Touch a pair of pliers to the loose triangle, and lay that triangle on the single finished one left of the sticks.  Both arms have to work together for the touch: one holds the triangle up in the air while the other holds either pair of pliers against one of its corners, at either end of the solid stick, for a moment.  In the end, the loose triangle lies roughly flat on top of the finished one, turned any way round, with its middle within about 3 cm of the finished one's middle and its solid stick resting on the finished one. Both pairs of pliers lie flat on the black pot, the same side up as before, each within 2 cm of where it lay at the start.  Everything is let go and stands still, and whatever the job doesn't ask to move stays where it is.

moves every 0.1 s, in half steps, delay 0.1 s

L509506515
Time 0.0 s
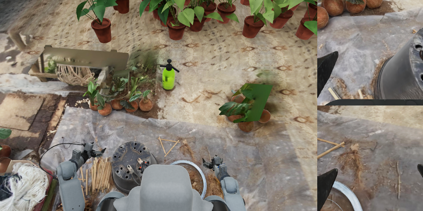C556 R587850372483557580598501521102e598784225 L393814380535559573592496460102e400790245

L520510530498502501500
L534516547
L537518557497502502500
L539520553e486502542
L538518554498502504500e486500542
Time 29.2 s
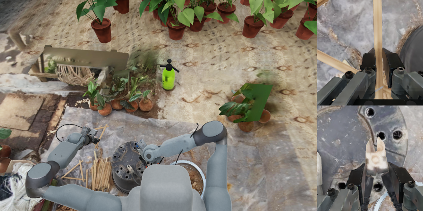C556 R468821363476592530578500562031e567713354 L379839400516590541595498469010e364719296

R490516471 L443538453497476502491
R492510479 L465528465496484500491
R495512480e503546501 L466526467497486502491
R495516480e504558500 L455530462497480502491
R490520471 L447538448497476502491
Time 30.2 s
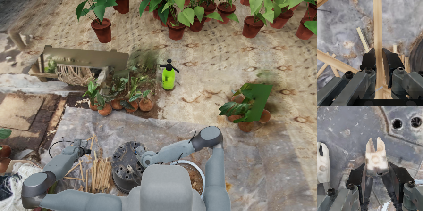C556 R465827357476592530579500561031e567730355 L363852383503592540600497498010e362722287

R497504490 L464526464497486502491
R499500494e507532496 L458532458497482502491
R499500494e510538494 L448542445494480501491
R498500492 L462530460497486502491
R499498494 L463526462497486502491
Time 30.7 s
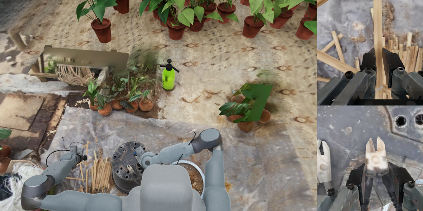C556 R464829356476592530579501561031e567736354 L354861372497593537599498513010e362723285

L459532455497482502491
L448542442495480503491
Re506526494 L463528459495488503491
Re506528494 L469522468497490502491
L469522472498488501491
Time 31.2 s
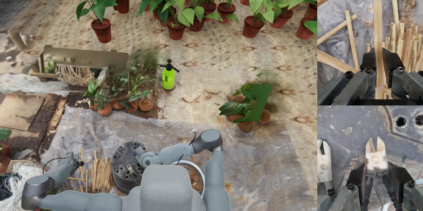C556 R464829356476592530579501562031e568737353 L347868362493594534597498526010e362724286

L466526464497490502491
L472520470497492502491e501510497
L478514479497492502491e500510496
L482508485498494501491
L484506489499494503491
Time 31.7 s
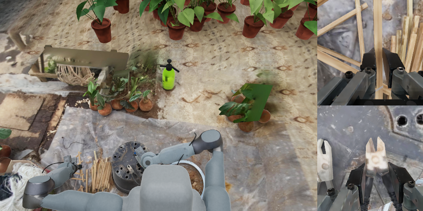C556 R464829355476592530579501562031e568739353 L342873357490594532595499533010e362726286

L484506489
L484508489498496501491
L486508488
Re501512497 L483508487498496501491
Re501512497 L486506488
